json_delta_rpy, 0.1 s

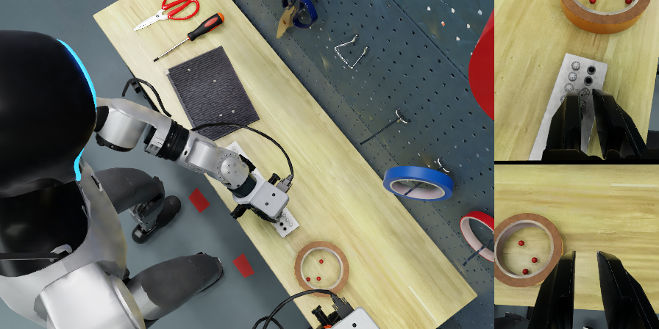R 264 -324 102, 70 7 -71, 10 -99 -1, 17. L 263 -108 29, 26 -65 -71, -94 -35 -2, 11. Camera 144 -193 873, 15 23 -96, 85 -53 0

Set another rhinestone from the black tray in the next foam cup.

{"left": {"position": {"x": 0.3, "y": 2.1, "z": 7.2}, "rotation": {"roll": 0.1, "pitch": 0.3, "yaw": 0.3}, "grip": 0.12}}
